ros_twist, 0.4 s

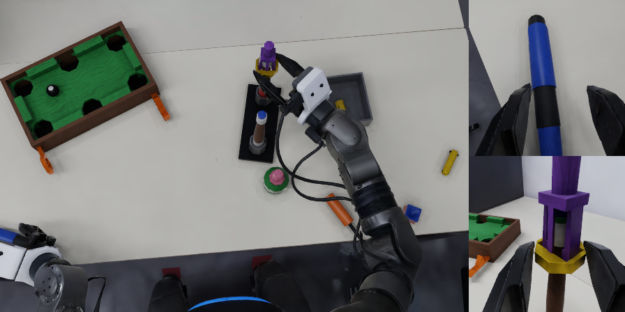R 437 -95 150, 78 63 -1, 63 -78 3, 37. L 205 350 56, 51 63 -59, 85 -46 24, 47. Camera 75 -3 946, 26 -3 -96, -10 -100 0

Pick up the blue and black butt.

right_twist: {linear: {x: 0.000, y: 0.000, z: 0.000}, angular: {x: 0.00, y: 0.00, z: 0.00}}
right_gripper: {position: 0.000}
left_twist: {linear: {x: 0.006, y: 0.010, z: -0.023}, angular: {x: -0.03, y: 0.07, z: 0.16}}
left_gripper: {position: 0.047}
